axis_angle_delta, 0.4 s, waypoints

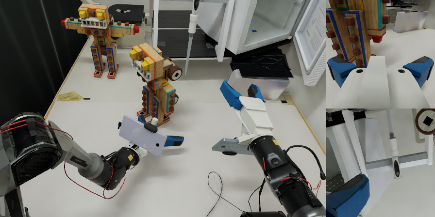R 331 -264 270, 99 6 -10, -4 98 19, 75. L 353 -62 57, 81 -55 -20, -57 -83 0, 0. Camera -136 -16 705, 66 -5 -75, -3 -100 5

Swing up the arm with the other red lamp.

right position: 0.0 0.0 0.0; rotation: -0.99 -0.11 0.06 0.1; gripper: 7.6
left position: 3.7 -2.2 -0.6; rotation: 0.83 0.01 -0.56 0.6
